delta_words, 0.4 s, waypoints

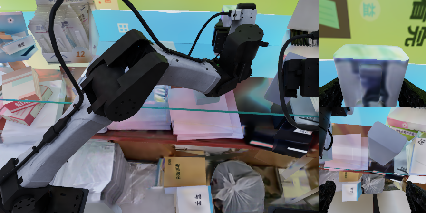R 283 369 310, 0 80 60, 100 1 -2, 93. L 185 399 556, 9 0 100, 100 0 -9, 64. Camera 539, -4 82 57, 100 5 0

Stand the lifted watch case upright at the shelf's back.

R open 1 L right 3 down 32 away 21 tipnear 2 tipleft 1 close 18
